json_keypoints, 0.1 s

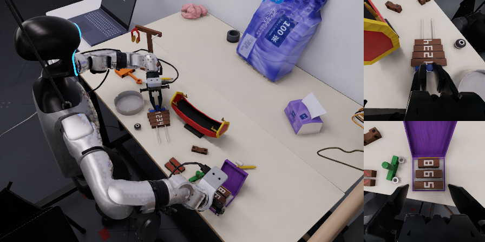R 266 -335 35, 49 17 -86, 31 -95 -1, 82. L 297 87 32, -21 -65 -73, -95 31 0, 14. Camera -8 -657 851, 32 58 -75, 88 -48 0
{"right": {"points": [207.8, -355.3, 138.2, 250.2, -286.7, 35.8, 281.9, -383.5, 34.7]}, "left": {"points": [322.8, 165.5, 119.4, 281.1, 92.5, 32.1, 313.2, 81.9, 32.1]}}

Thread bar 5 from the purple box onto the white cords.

{"right": {"points": [208.0, -355.5, 128.1, 250.1, -287.5, 24.9, 281.8, -385.2, 24.6]}, "left": {"points": [322.1, 165.8, 118.2, 286.2, 91.7, 30.4, 305.2, 85.5, 30.0]}}
